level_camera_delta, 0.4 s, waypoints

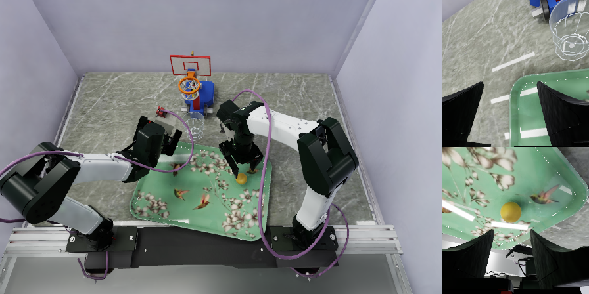R 85 800 406, -5 100 -2, 90 5 44, 59. L -209 783 535, 3 39 92, 91 37 -18, 85. Camera 878, 1 85 53, 100 -1 0

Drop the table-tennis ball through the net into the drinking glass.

R497553499500500500499 L500500500500500500501
